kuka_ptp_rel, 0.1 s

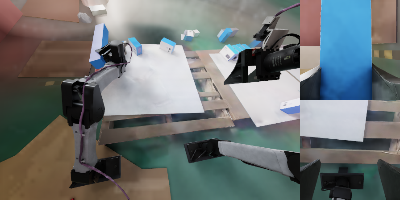R joints -11 85 110 -88 -6 -9, 270 -342 305, 47 1 -88, 0 -100 -1, 87. L joints -17 143 115 12 -53 68, 634 271 163, 78 60 -16, -2 -23 -97, 55. Camera 113 57 557, 39 -12 -91, -14 -99 7

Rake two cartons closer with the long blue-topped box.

L: PTP_REL {A1 0.47, A2 4.90, A3 5.49, A4 1.05, A5 -1.00, A6 3.74}
L: GRIP(12.7)
